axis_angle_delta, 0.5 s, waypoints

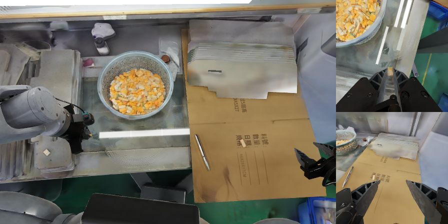R 254 -407 170, 66 26 -71, 38 -93 1, 59. L 231 247 124, 5 -17 -98, -90 -43 2, 11. Camera 95 -22 824, 33 4 -94, 11 -99 0

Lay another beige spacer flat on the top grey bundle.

right position: 0.0 0.0 0.0; rotation: -0.78 0.62 -0.03 0.1; gripper: 6.0
left position: -5.0 8.1 1.1; rotation: 0.36 -0.74 0.57 1.6; gripper: 0.0
